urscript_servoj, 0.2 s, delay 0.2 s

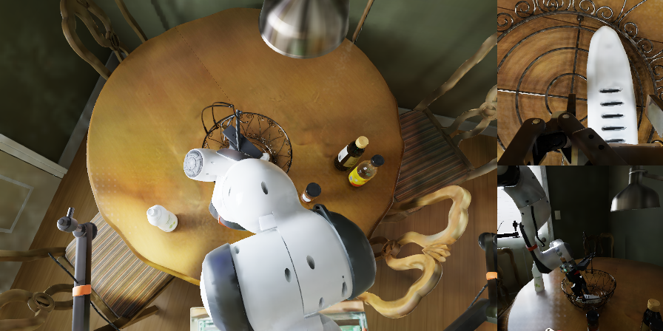R joints 8 27 7 -126 -63 144 -63, 549 76 40, 26 -44 -86, -74 -66 12, 68. Camera 220 91 1004, 33 0 -94, -2 -100 0
servoj([0.1465, 0.4723, 0.1163, -2.2009, -1.1072, 2.5181, -1.1078])
rq_move(57)

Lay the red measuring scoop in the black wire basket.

servoj([0.0965, 0.3136, 0.1717, -2.2374, -0.8473, 2.4151, -1.3160])
rq_move(56)
